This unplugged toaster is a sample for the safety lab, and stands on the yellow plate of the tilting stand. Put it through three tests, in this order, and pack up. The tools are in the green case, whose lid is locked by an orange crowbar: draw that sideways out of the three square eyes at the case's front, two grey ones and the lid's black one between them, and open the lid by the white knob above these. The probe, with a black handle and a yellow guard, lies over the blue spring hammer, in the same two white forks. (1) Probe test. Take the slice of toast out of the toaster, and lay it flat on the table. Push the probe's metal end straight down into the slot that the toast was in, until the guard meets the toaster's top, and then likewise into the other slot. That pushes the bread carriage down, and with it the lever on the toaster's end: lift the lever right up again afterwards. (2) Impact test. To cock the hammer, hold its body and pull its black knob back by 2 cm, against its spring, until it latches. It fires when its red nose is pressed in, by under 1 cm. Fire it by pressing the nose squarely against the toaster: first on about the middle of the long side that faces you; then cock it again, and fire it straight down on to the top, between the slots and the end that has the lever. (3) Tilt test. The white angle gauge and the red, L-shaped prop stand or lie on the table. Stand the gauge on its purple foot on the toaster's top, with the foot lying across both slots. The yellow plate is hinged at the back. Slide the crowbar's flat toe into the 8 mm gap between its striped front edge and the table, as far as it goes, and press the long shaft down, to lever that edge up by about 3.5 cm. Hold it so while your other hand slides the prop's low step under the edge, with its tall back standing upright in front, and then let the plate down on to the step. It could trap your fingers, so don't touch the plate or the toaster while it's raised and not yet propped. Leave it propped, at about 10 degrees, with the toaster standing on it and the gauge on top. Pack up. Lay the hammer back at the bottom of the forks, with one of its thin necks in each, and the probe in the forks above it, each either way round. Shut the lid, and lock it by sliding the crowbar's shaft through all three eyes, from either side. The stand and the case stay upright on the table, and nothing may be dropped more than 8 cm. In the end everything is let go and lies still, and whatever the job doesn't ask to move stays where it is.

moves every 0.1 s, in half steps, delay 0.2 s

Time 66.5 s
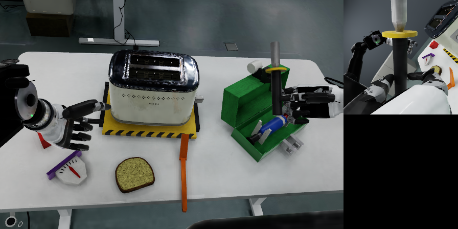C551 R580611356402507482494576564018e665565293 L481623349579530554464593500045e437553266

R562570474544470459490
R560574475542470457490
R559572483542470457490
R556572485542470457490
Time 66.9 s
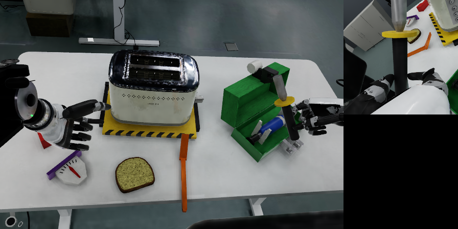C551 R593627351417547470497551586018e668564287 L481623349579530554464593500045e437553266

R558572489542470455490
R556570489540470453490
R557568493538472452490
R557568495538472452490
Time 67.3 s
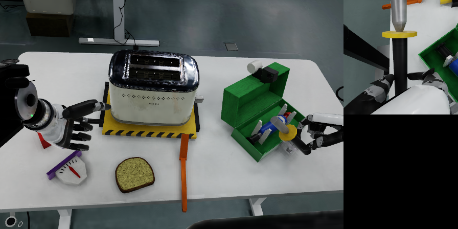C551 R606642349447581474488523597018e669565285 L481623349579530554464593500045e437553266

R557568497536474454490
R553568497534474456490
R529560494520484472490
R507554493505494491490
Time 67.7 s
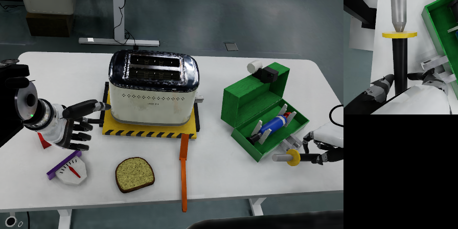C551 R619656349485599495472501596018e669567285 L481623349579530554464593500045e437553266

R499538496
R497528496
R496514498500500502514
R498506498500500502510
